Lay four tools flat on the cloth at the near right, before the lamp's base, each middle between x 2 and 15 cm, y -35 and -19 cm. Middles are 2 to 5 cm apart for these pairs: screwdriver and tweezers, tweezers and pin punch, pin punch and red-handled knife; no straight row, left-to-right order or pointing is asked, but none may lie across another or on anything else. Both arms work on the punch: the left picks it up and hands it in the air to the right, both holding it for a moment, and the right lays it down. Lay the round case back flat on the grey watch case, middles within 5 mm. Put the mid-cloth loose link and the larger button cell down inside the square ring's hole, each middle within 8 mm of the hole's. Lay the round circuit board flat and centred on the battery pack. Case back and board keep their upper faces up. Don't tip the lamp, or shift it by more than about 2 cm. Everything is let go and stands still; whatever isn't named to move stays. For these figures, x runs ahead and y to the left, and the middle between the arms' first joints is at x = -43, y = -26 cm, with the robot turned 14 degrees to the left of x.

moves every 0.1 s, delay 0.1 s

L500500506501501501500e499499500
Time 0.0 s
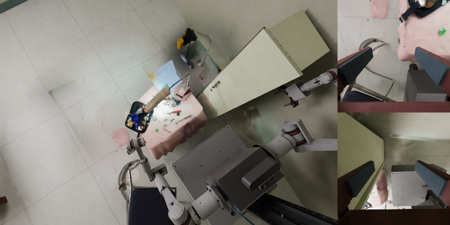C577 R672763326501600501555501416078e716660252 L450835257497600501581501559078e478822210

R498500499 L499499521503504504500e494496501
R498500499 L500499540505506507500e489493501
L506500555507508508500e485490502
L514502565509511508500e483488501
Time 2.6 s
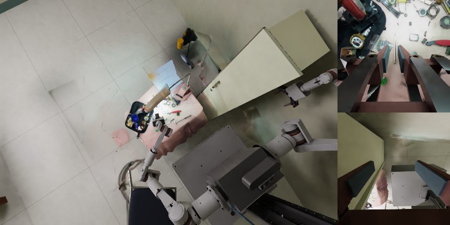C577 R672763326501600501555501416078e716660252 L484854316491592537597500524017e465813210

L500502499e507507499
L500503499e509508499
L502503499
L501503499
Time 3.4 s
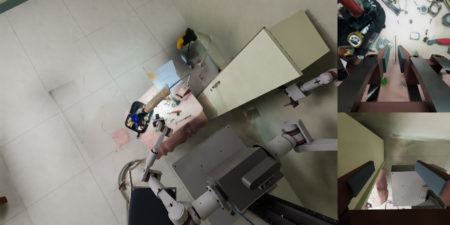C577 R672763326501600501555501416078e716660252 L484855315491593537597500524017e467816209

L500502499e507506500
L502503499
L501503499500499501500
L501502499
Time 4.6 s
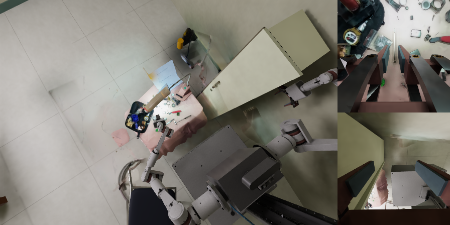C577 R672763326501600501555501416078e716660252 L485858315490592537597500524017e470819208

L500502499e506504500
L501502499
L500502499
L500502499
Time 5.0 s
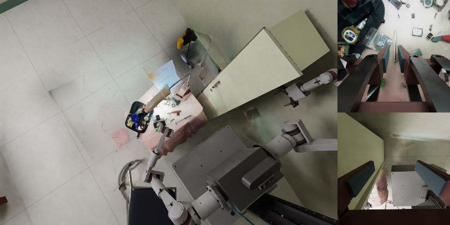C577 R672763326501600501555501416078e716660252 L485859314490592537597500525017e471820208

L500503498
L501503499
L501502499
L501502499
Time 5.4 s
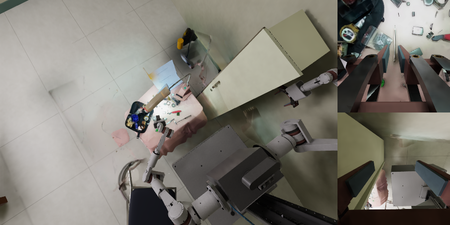C577 R672763326501600501555501416078e716660252 L485860314490592537597500525017e471820207

L500503499
L500503499
L500502499
L501502499
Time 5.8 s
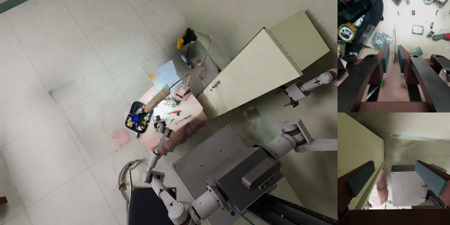C577 R672763326501600501555501416078e716660252 L485861314490592537597500525017e471821207

L500503499
L500503499
L500502498e505503500
L501502499e505503501
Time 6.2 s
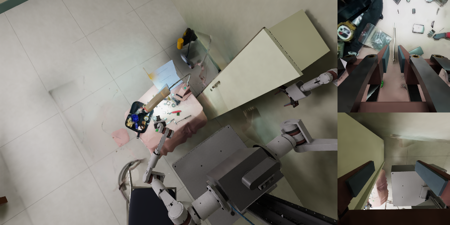C577 R672763326501600501555501416078e716660252 L485862313490592537597501525017e472821206

L501502500
L500502500
L500502499
L500502499
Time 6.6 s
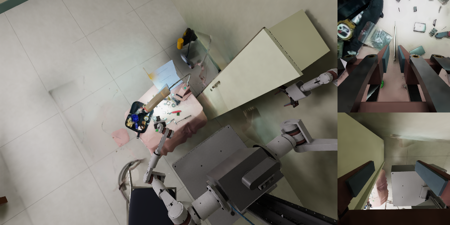C577 R672763326501600501555501416078e716660252 L485863313490592537597500525017e472822206

L500503500
L500502500
L500501499
L500502500
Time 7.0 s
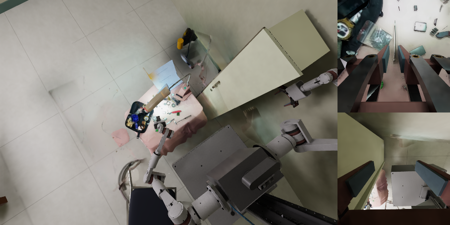C577 R672763326501600501555501416078e716660252 L485863313490592537597500525017e473822205

L500502500
L500502499
L500500500
L500500500
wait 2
L500500500500500500483
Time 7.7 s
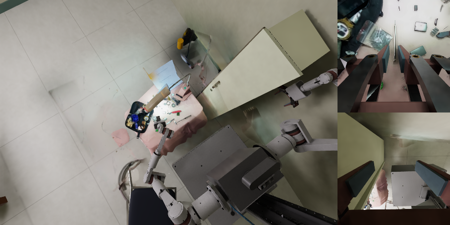C577 R672763326501600501555501416078e716660252 L485863314490592537597500525017e473822205

L500500500500500500483
L500500500500500500493
hold
hold
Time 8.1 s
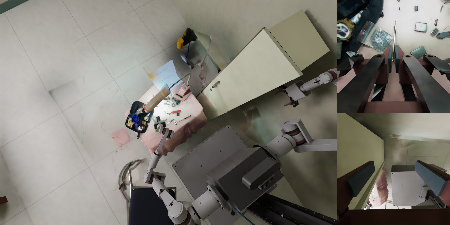C577 R672763326501600501555501416078e716660252 L485863314490592537597501525005e472822206

hold
L502490500500501500496
L503480501500502500496
L512481505500509500496
L519482510500515500496
L519484510500515500496
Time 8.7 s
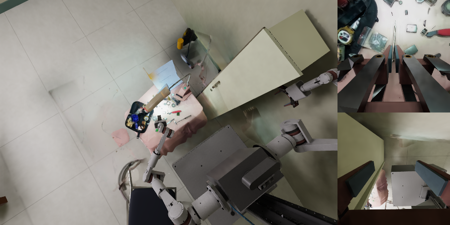C577 R672763326501600501555501416078e716660252 L490857315495593537599500512005e471819209

L518486510500515500496
L510492506500508500496
L501497502
hold
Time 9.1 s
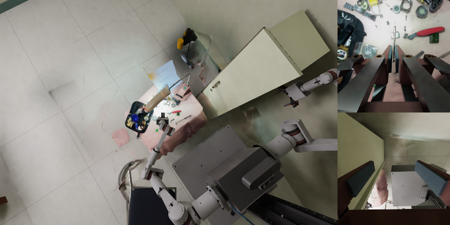C577 R672763326501600501555501416078e716660252 L495853318500593538600501498005e470816213

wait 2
L503500502500502500496e501500501
L511502508500507500496e505499507
L522504514499513500496e510496515
L533505519498518500496e515493523
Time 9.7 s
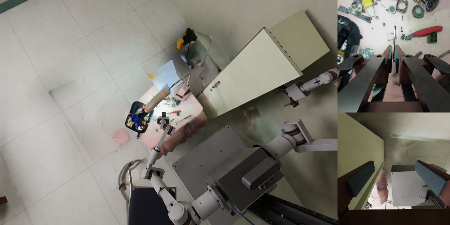C577 R672763326501600501555501416078e716660252 L500854320504593536599501487005e473815216

L540503523498522500496e520491529
L547502525498525500496e523488532
L551500525499527499496e524486533
L552498523500527499496e525485531
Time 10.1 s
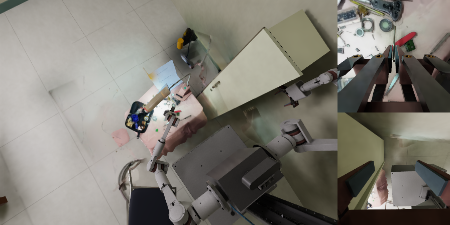C577 R672763326501600501555501416078e716660252 L519856331517594530587500451005e481811228

L550496521501525499496e525484528
L547494517502523498496e523484525
L540494513502520499496e519486520
L530496509501514499496e516488515
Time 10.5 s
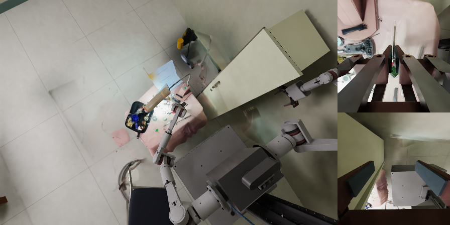C577 R672763326501600501555501416078e716660252 L539855338529593524564500423005e490805238

L517497505501508499496e509494509
L506498502e503498503
hold
hold
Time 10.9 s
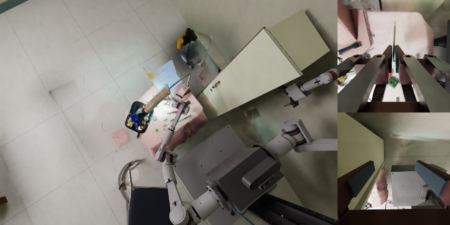C577 R672763326501600501555501416078e716660251 L544854339531592522558500419005e493803241

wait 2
R495497497e496500493
R483490487503499500500e484499476
R469484476507498499500e469502453
R460485466509498498500e456507437
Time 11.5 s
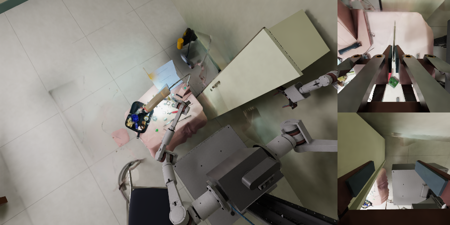C577 R662758318500600508556506417078e705662237 L544854339531592522558500419005e493803242

R456492460509499496500e446516429
R456502459509499495500e441525429
R461513462508500495500e442533434
R469520470507501495500e447536446
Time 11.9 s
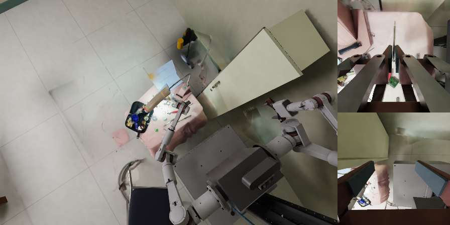C577 R645759302504598518557512419078e688669215 L544854339531592522558500419005e493803242

R478520480505502496500e457532460
R489513489503502497500e473520478
R497505497e490508492
hold
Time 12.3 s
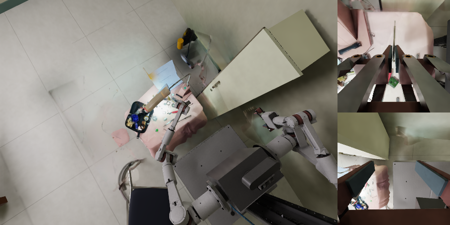C577 R639764296510597523557514419078e674678201 L544854339531592522558500419005e493803242

hold
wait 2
R498500501499499501500e500497503
R493499504e497493508
R487498508499499501500e491488513
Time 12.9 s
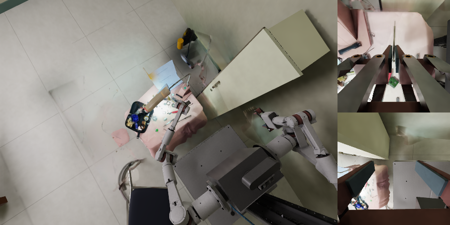C577 R638765297509597522557513419078e672676203 L544854339531592522558500419005e493803242

R480498512498498501500e485483520
R474499516497498502500e480479527
R469501520496497503500e476477534
R464503523495497503500e471476541
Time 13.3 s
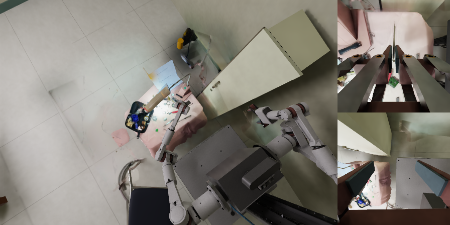C577 R626764303504598519559513421078e665669214 L544854339531592522558500419005e493803242

R459507526495498502500e466477547
R456512530495498503500e463480552
R453518532494497503500e460484556
R451524534494498503500e457490560
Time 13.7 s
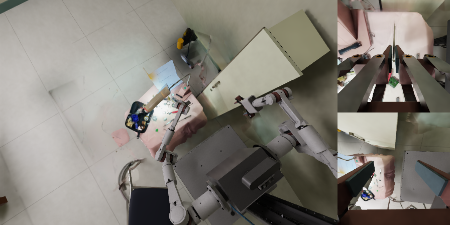C577 R606768316498599511562510422078e650661235 L544854339531592522558500419005e493803242

R450532534494499504500e456497562
R450539533494499503500e455504563
R452546532495499503500e454512564
R454553530495499503500e455520562
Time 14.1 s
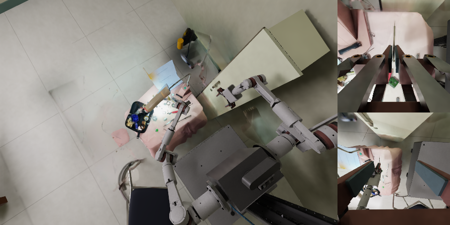C577 R581786333491600503562508422078e628664265 L544854339531592522558500419005e493803242

R457558527494500502500e456527561
R460563523494501502500e459533558
R464567518495501502500e462538553
R470568513495501502500e466542547
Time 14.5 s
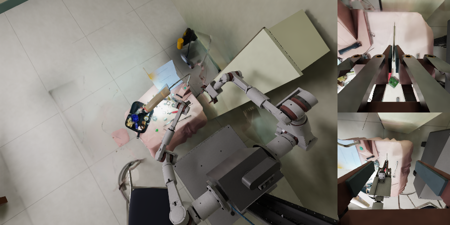C577 R565809343487599497561506421078e613675286 L544854339531592522558500419005e493803242

R475567509495501502500e470544542
R479565505496502501500e474544537
R483561501496502500500e478543531
R487555499496501501500e482541525
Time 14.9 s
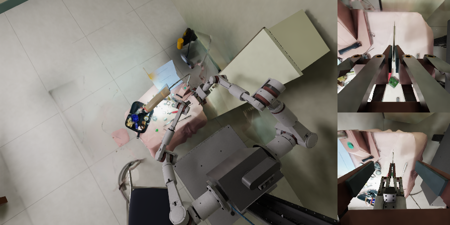C577 R554836346484598491559502419078e602692302 L544854339531592522558500419005e493803242

R491548497497501501500e486536519
R494539496498501500500e490529514
R496528496e493521510
R498516497499500500500e496513506
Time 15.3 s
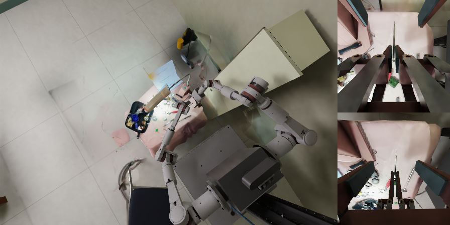C577 R551854345483598489558500418078e597704309 L544854339531592522558500419005e493803242

R499506498e498506502
hold
hold
hold
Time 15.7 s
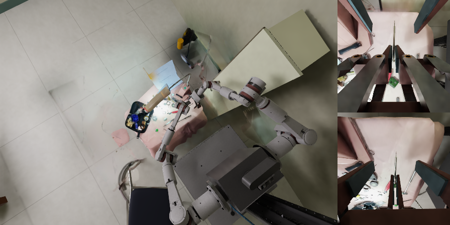C577 R551855345483598488558500418078e596706309 L544854339531592522558500419005e493803242

hold
R500500500500500500460
R500500500500500500460
R500500500500500500460
R500500500500500500460
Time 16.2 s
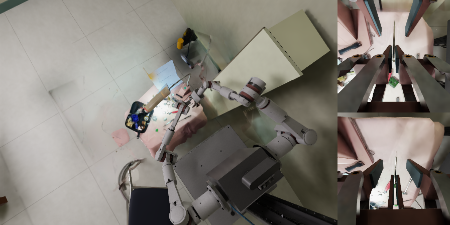C577 R551855345483598488558500418033e596706309 L544854339531592522558500419005e493803242

R500500501500500500468
R500500500500500500483
hold
hold
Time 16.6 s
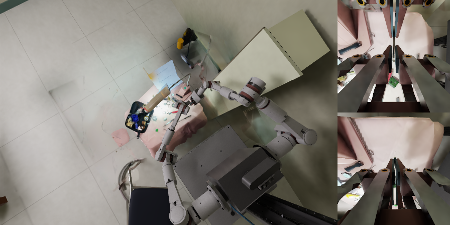C577 R551855345483598488558500418003e596706309 L544854339531592522558500419005e493803242

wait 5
L500500500500500500514
L500500500500500500513
L500500500500500500510
hold
hold
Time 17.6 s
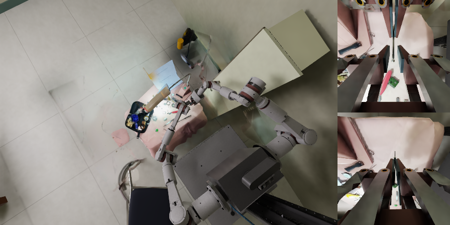C577 R551855345483598488558500418003e596706309 L544854339531592522558500419016e493802241

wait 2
L496496497500500500510
L492491494500500500510
L488489493500500500507
L487488492
L493493495
